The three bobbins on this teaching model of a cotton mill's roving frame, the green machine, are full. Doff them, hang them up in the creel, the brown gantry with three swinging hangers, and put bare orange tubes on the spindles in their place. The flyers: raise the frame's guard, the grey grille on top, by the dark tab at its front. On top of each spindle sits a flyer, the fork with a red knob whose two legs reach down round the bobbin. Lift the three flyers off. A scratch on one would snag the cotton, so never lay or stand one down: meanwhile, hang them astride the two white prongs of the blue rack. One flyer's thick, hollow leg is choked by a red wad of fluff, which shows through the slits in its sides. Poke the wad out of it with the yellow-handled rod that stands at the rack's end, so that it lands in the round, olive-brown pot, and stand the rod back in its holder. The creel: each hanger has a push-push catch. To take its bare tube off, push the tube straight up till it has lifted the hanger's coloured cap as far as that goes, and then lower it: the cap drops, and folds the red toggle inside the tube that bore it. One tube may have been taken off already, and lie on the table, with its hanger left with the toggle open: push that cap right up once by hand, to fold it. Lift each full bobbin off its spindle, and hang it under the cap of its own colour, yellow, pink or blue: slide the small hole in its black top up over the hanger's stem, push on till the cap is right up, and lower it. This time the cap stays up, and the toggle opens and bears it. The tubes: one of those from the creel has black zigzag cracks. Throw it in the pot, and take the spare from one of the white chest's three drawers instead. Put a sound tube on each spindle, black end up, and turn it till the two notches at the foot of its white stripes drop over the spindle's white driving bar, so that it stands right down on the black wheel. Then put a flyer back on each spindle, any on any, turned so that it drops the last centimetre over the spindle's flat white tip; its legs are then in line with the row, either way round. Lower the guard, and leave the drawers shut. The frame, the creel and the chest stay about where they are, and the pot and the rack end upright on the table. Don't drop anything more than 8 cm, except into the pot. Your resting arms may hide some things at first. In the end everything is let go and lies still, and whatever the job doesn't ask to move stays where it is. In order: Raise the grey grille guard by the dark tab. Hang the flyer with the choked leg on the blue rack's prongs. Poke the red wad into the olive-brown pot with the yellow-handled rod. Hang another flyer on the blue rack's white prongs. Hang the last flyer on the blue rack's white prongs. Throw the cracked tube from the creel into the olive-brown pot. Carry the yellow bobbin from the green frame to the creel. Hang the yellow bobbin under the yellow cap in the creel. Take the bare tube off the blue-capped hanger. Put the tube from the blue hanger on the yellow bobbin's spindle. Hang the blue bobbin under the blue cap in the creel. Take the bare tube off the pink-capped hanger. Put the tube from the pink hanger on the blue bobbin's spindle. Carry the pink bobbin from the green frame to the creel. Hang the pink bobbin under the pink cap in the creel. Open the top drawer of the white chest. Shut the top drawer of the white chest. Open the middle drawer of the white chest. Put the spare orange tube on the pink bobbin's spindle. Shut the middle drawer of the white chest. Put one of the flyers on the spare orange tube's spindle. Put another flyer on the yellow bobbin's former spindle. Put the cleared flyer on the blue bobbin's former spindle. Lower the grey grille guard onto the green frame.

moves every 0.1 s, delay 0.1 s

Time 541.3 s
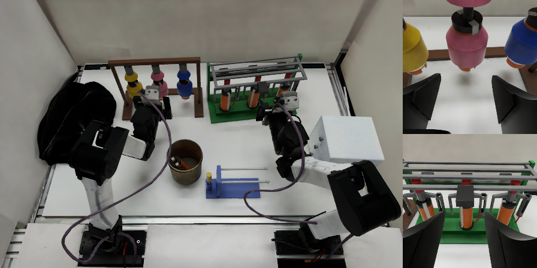C559 R552684395487486598599497513054 L456713416506508600600499494073

hold
hold
hold
hold
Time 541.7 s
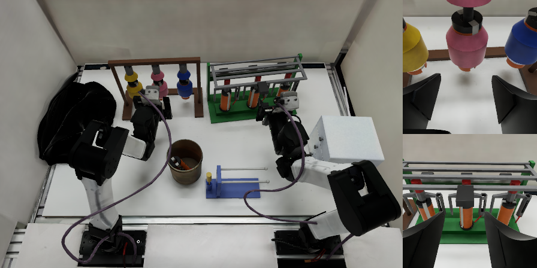C559 R552684395487486598599497513054 L456713416506508600600499494073

done
